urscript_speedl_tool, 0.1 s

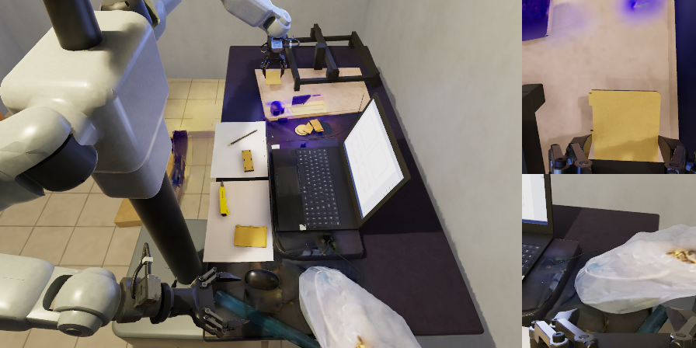R -38 699 209, 80 56 19, 24 -1 -97, 89. L 58 840 1252, -1 98 20, -100 0 -3, 71. Camera 901, 0 78 63, 100 0 0

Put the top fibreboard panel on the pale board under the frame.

speedl(in_tool([0.000, 0.000, 0.000, 0.00, 0.00, 0.00]), a=5) # right
rq_move(0) # right
speedl(in_tool([-0.056, -0.009, 0.034, -0.06, -0.01, -0.20]), a=5) # left
rq_move(85) # left
